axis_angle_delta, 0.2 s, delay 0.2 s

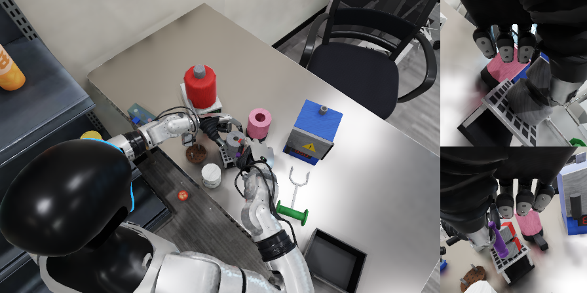R 297 -143 144, 7 71 -70, -99 13 3, 11, tips 15 -91 134, 14 -116 132, 15 -88 86, 26 -92 78, 38 -100 70. L 362 -112 96, -45 -76 -46, 86 -51 -1, 48, tips 1 74 132, 2 140 132, 11 95 81, 26 99 78, 41 102 69. Camera 1 -184 781, 43 13 -89, 28 -96 0

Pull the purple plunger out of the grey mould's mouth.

right position: -2.8 -0.6 -5.4; rotation: -0.27 -0.68 -0.68 1.8; gripper: 0.0; thumb: 0.0 0.0 0.0; index: 0.0 0.0 0.0; little: 0.0 0.0 0.0
left position: 0.0 0.0 0.0; gripper: 3.5; thumb: 0.0 0.0 0.0; index: 0.0 0.0 0.0
